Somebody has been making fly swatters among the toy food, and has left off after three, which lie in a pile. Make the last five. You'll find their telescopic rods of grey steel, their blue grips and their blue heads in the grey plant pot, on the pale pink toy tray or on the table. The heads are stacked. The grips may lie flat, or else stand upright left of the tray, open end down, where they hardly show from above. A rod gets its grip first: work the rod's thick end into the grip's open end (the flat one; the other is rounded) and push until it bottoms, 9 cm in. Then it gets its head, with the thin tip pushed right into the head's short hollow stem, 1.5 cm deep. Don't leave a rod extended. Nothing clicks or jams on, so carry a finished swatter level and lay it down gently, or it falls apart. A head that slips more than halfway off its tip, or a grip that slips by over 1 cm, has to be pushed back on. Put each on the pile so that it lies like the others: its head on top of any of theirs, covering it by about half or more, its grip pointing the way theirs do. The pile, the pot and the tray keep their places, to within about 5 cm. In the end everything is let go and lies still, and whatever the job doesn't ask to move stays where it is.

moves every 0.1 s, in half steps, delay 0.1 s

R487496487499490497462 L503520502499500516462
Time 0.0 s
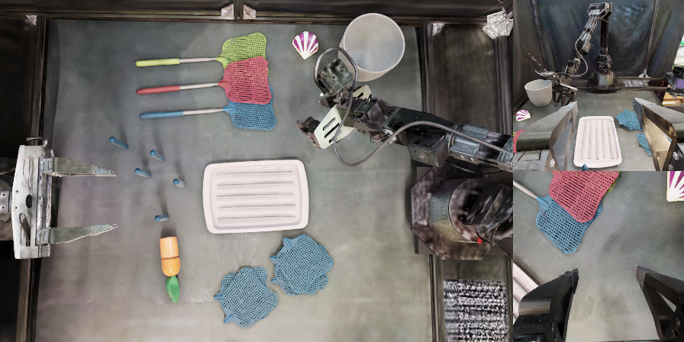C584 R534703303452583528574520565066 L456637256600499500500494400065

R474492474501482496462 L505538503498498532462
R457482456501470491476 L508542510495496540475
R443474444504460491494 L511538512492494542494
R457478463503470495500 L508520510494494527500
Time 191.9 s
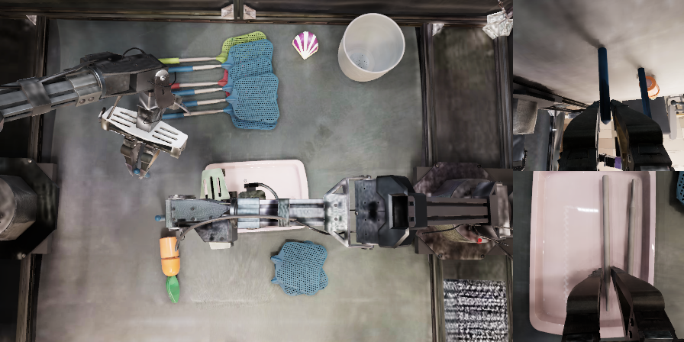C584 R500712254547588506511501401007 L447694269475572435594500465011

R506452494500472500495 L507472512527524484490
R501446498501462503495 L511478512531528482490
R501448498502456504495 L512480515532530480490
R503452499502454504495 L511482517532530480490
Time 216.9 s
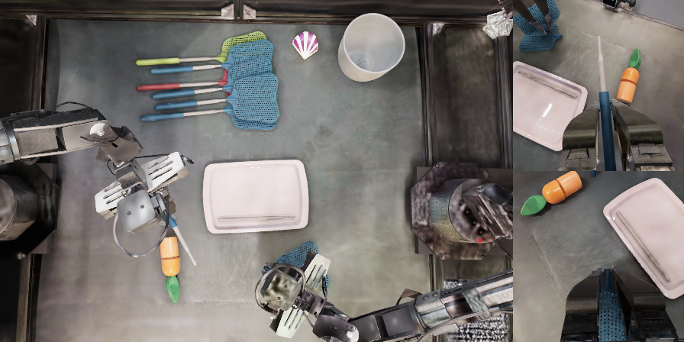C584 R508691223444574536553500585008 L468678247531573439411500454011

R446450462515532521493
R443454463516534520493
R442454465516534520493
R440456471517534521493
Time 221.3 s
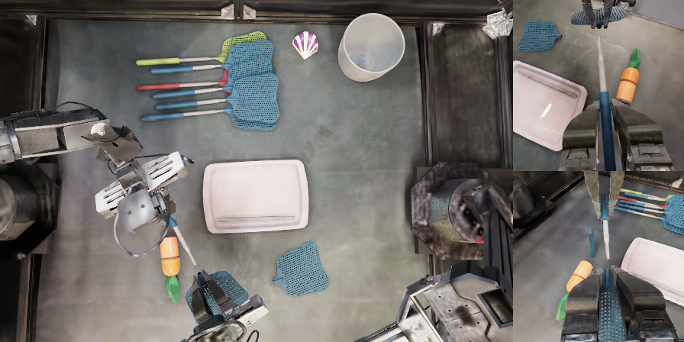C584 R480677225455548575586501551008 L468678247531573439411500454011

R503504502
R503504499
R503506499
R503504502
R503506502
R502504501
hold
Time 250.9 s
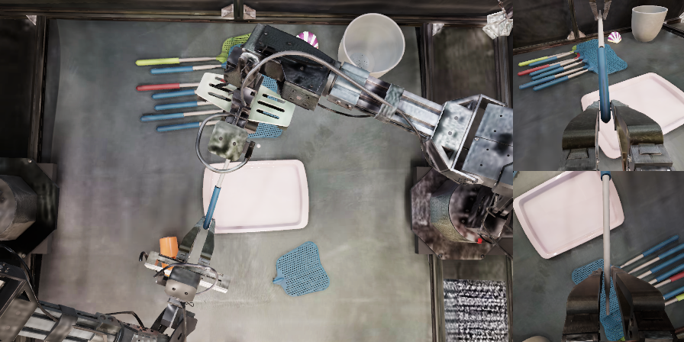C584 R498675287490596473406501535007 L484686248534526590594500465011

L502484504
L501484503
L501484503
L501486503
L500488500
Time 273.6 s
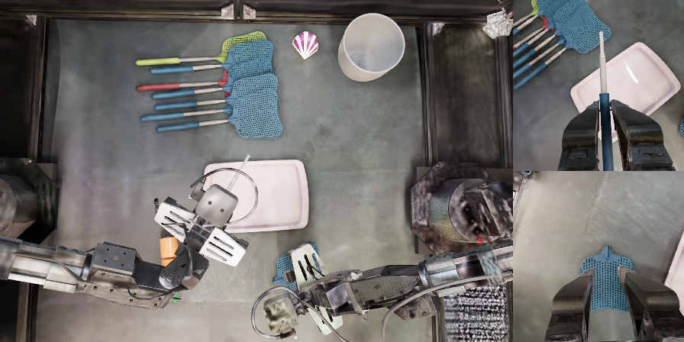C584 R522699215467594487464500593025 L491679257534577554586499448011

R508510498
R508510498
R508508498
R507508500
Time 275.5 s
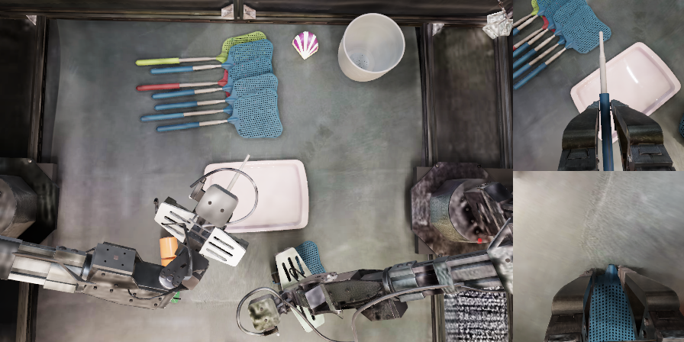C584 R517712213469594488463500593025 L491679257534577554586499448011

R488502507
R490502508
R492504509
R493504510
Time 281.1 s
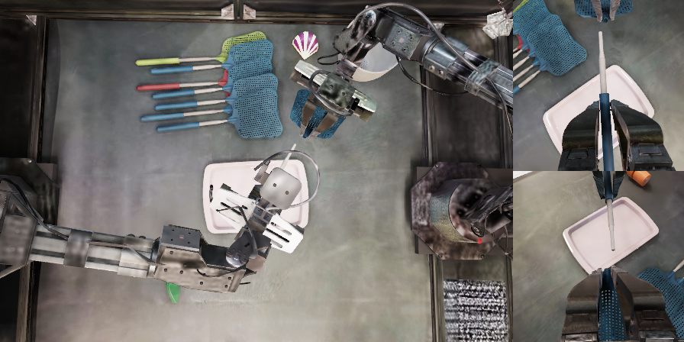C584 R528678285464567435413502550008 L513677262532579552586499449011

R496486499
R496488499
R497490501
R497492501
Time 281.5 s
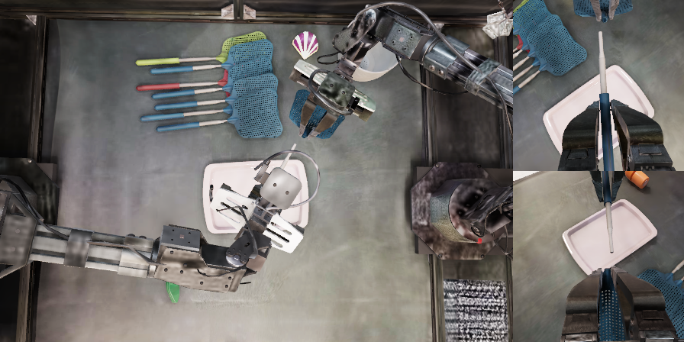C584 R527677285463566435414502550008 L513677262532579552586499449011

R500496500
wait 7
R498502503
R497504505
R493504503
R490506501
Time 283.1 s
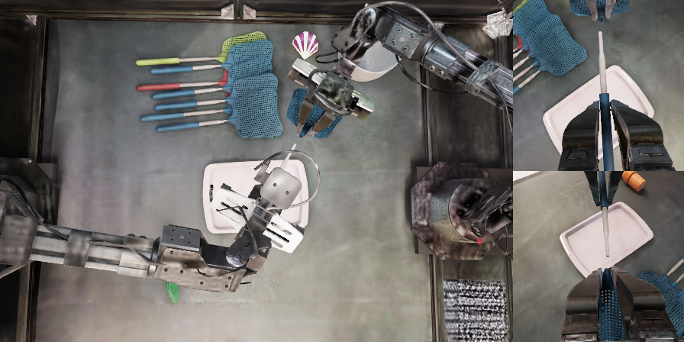C584 R526676285463566435414500550008 L513677262532579552586499449011

R497508501
R498508499
R498508499
R498506499
R498504499
hold
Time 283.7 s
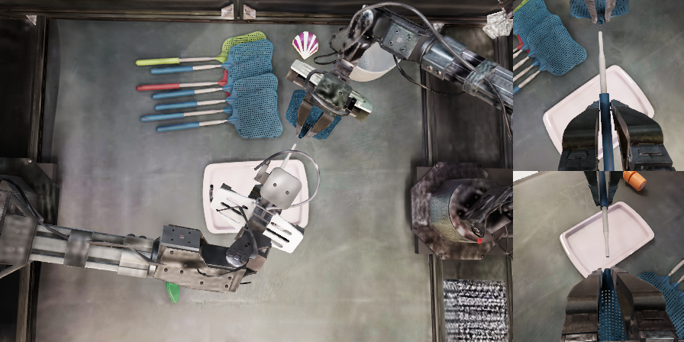C584 R525677285463566435413501550008 L513677262532579552586499449011

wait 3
R497500498
R495500492
R492500487
R490502482
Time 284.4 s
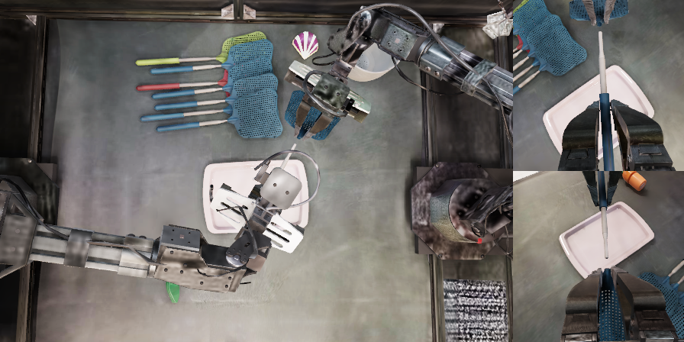C584 R524677284463566435414501550008 L513677262532579552586499449011

R494502487
R499502490
R503502492
R503502492
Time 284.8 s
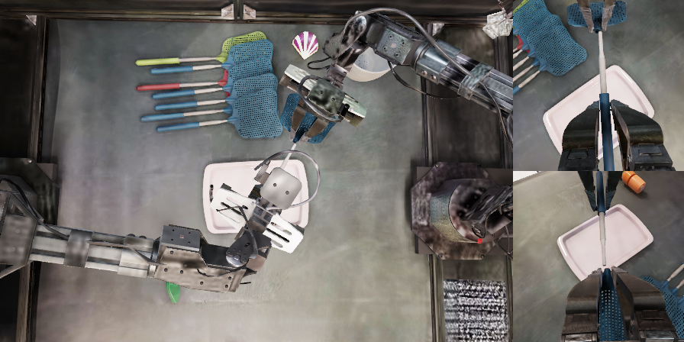C584 R523677283463567435413500550008 L513677262532579552586499449011

R504502493
R504502493
R506500494
R506498494
R505498496
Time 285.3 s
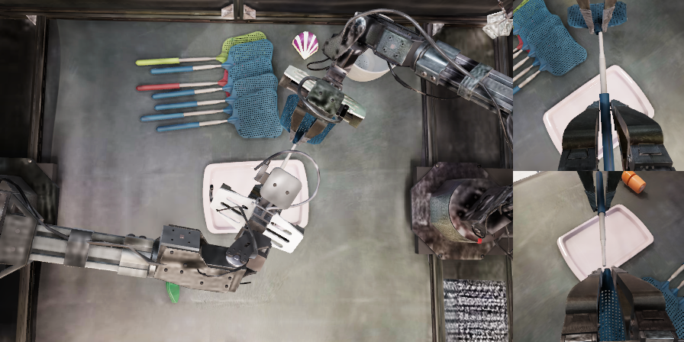C584 R523678282463566435414501550008 L513677262532579552586499449011

R502494497
R502492497
R503490495
R502488497
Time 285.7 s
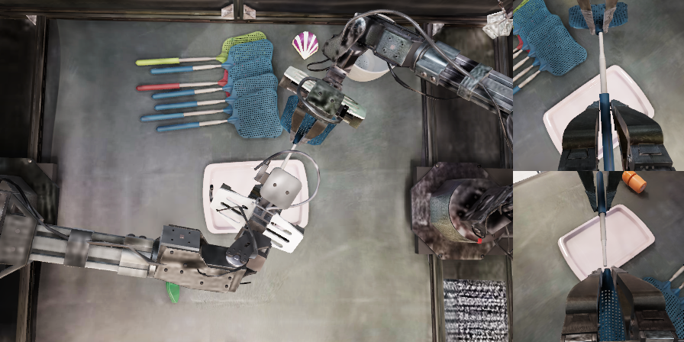C584 R523677282463566435414502550008 L513677262532579552586499449011

R502486497
R502488497
R499490497
R499490497
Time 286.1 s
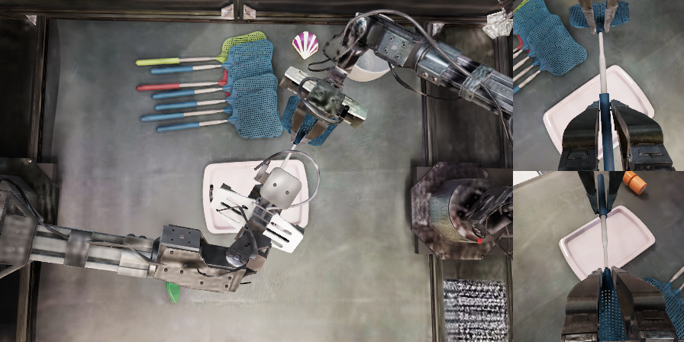C584 R523677282463566435414502550008 L513677262532579552586499449011

R499490494
R498490496
R499490497
R498490499
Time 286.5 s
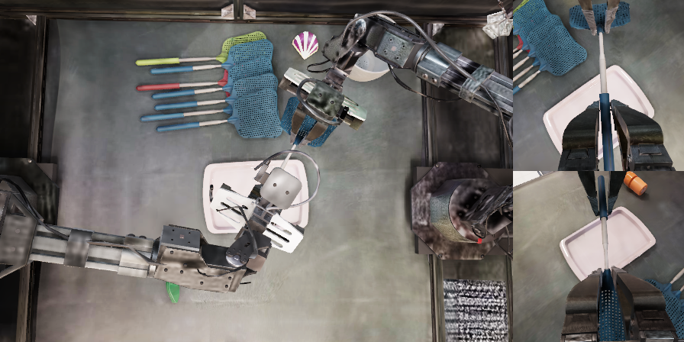C584 R523676281464566435414502550008 L513677262532579552586499449011

R500492500
R498490499
R498490499
R500494500
R500496500
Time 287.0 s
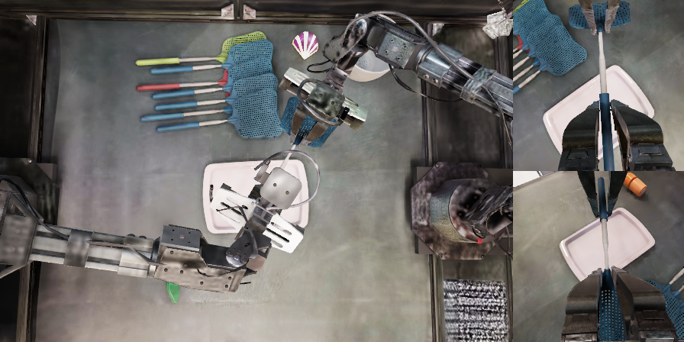C584 R523676281463566435414502550008 L513677262532579552586499449011

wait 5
R500498500503498499493
R498500499507496497493
R498500499515492495493
R498500499520488494493
R498500499522488493493 L500502500503500499490
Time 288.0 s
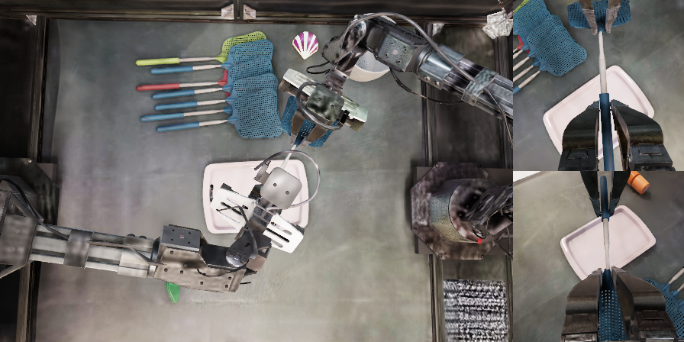C584 R523675281467571438412500547008 L513677262532579552586499449011

R497502501523490491493 L499502502507500497490
R496500499523492491493 L500500500512500493490
R494502501524496489493 L499502502518500490490
R496504499525498487493 L499502502521502490490
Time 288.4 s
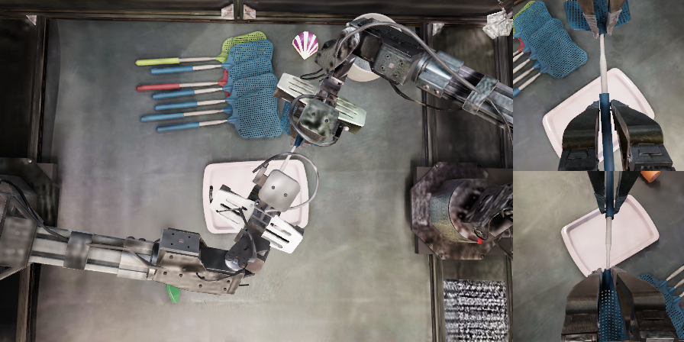C584 R523675280474580446410500543008 L513677262534575557586499450011

R496504499526498486493 L499500504522502488490
R496506499525498487493 L501494503518502490490
R496508499523498486493 L502494504515502491490
R494510501522498488493 L503492507510502495490
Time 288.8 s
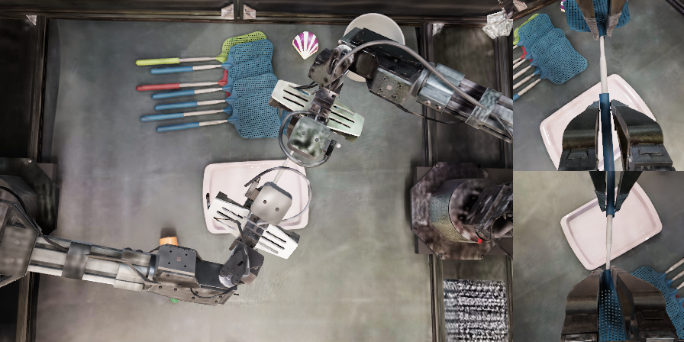C584 R523674279481588457409501542008 L513678262538568563586499449011

R496510499520498487493 L501494506508502498490
R494510501519498489493 L501494506506502499490
R494510498519498489493 L501494506
R492508497515500491493 L501494506
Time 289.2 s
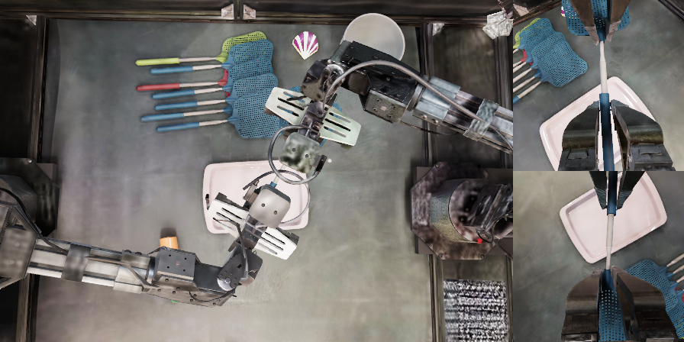C584 R522675279487594467409503542008 L513678262539566564586499449011

R492508497512500493493 L501494503
R492506497508498495493
R492508497506498499493
R493506500
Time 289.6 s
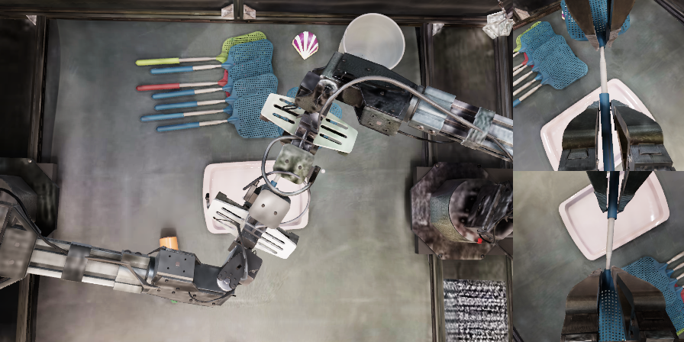C584 R522675278490595472409503542008 L513678262539565565586500448011

R493506500
R494508498
R496508499
R494506498501500498519
R494506501503500499519
R496506499501500498515
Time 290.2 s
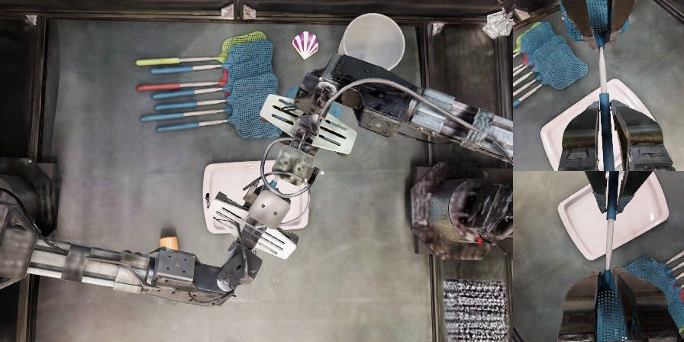C584 R521675277490595472409503542024 L513677262540565565586500448011

R498506506
R500506507
R501506506
R503504507
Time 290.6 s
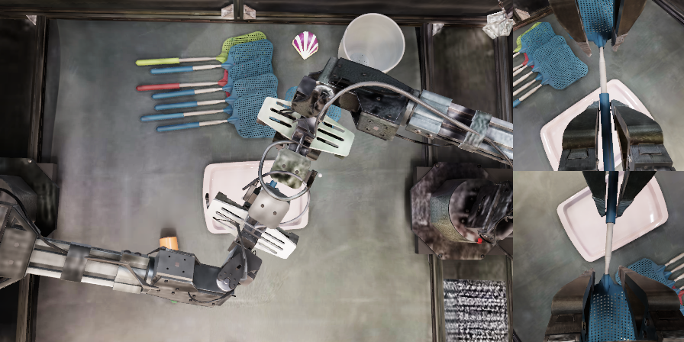C584 R521675277490596472409502541026 L513678262539565565586499449011

R503492507
R505478508
R510452514499502502500
R516432523498504503500
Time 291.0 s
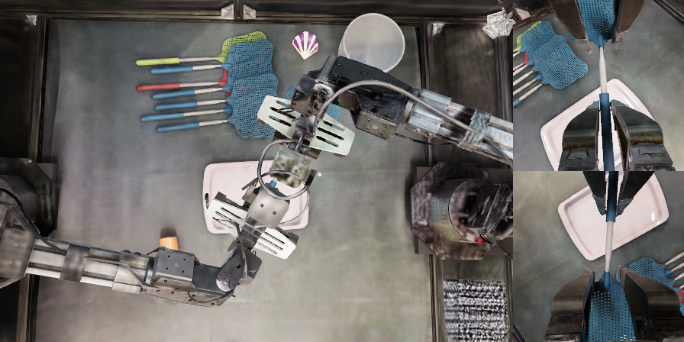C584 R521673277492596472409504542026 L513677262539565565586499449011

R539426525495506508500
R556430520491508511500
R552446515493508510500
R560470492493508507500 L497490505500504500490
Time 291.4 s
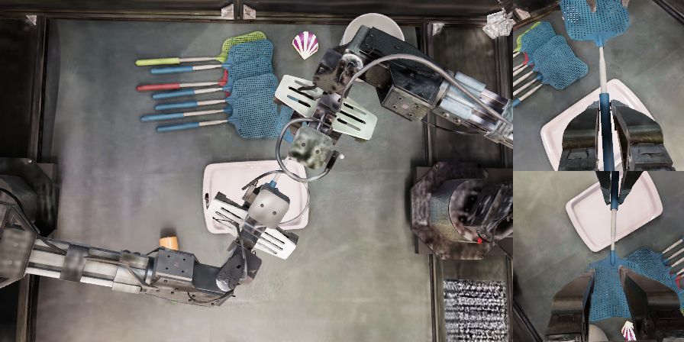C584 R528663282487594469411502546026 L513677262539565565586499449011

R569484471490506508500 L495478511502510501490
R567490467490504508500 L491474513501510498490
R553498473491506506500 L481462529501514498490
R539504473494504506500 L474454540501520498490
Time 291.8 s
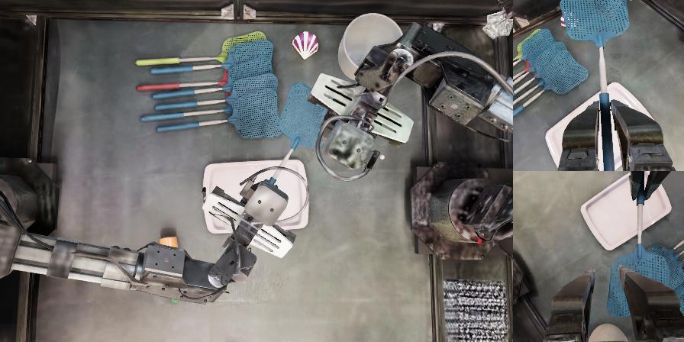C584 R539661278482592466413502549026 L511672264544565562582499443011

R532506476495504504500 L471450545501520498490
R520504484 L469456551501522498490
R511502490 L464462555503524499490
R505502496 L462466554501524498490
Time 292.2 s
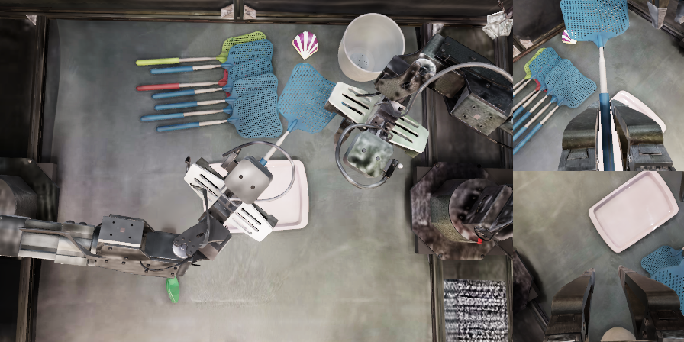C584 R542661275481592465414501550026 L506662273554563557573500431011

R505502496 L461470556499522497490
R504502498 L460476558498522499490
R504502498 L465482551498522499490
L463484553498522499490
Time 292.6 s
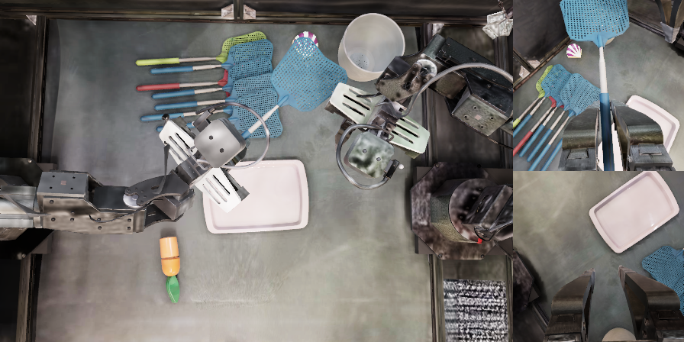C584 R542661275480591464414501551026 L499655284562561549562500421011

L462486554498522499490
L475496534496514499490
L479500532494512498490
L480502527496514499490
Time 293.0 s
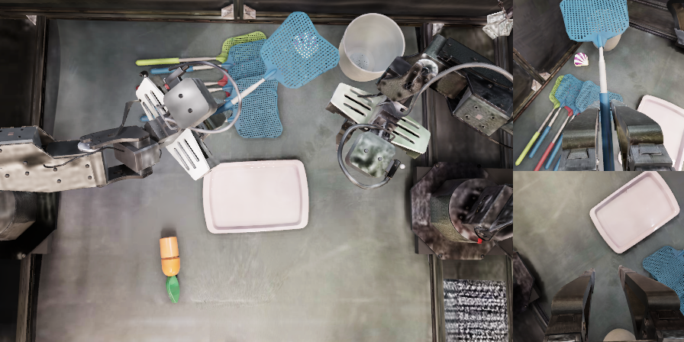C584 R542662275480591464414501551026 L493651292568560543552502415011

L477502535494514498490
L478502538494512498490
L480508535492510497490
L482510531492510497490
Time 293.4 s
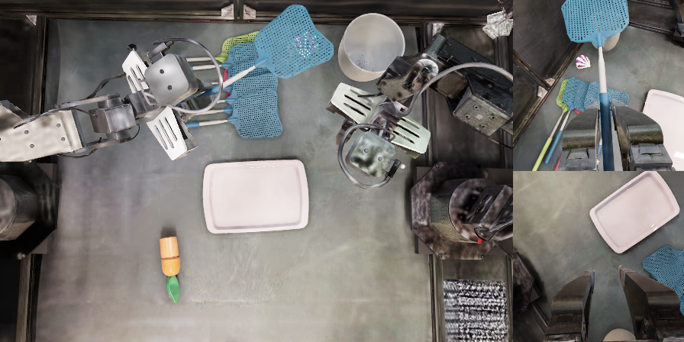C584 R542662275480591464414501551026 L488649299572560536543504410011

L482518531492508497490
L481524533491506496490
L483532534491504496490
L483538534491502496490
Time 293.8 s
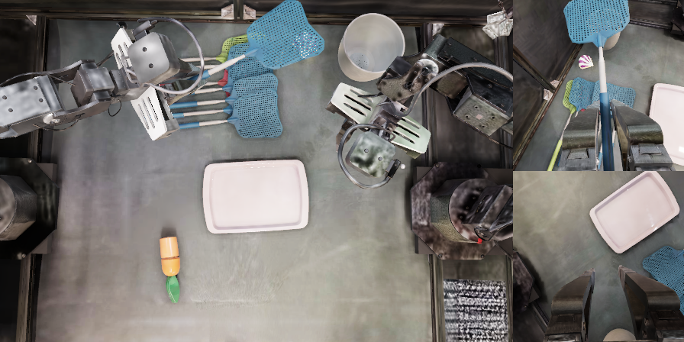C584 R542661275480591464414501551026 L483650305574559531536504407011

L485544531491502496490
L487548527491502496490
L487556527491502496490
L487562527491502496490
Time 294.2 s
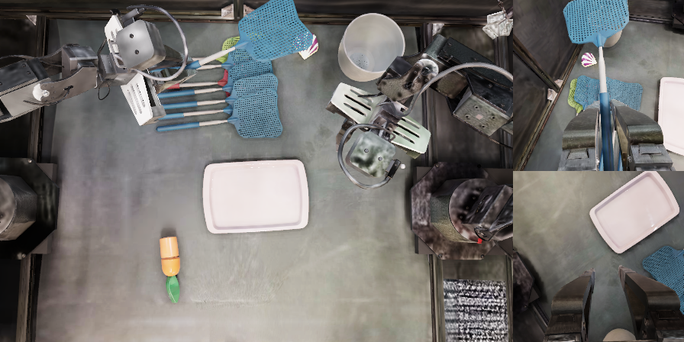C584 R542661275480591464414501551026 L480655310577558528531505405011

L486568529488500497490
L487572527487500498490
L487578527487502498490
L484584525487502498490
